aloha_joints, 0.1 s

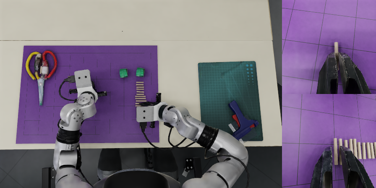R joints -43 -50 57 -19 15 30 29, 257 -18 18, 26 64 -72, 94 -1 34, 9. L joints -32 24 -4 -3 -68 65 53, 345 166 14, 63 9 -77, 15 -99 1, 4. Camera 149 1 864, 18 -2 -98, -1 -100 2
[-0.557, 0.421, -0.073, -0.057, -1.192, 1.131, 0.929, 0.04, -0.745, -0.866, 0.995, -0.330, 0.265, 0.532, 0.500, 0.11]

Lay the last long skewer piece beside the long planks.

[-0.563, 0.420, -0.051, -0.068, -1.224, 1.159, 0.954, 0.00, -0.750, -0.874, 0.986, -0.350, 0.275, 0.549, 0.504, 0.10]
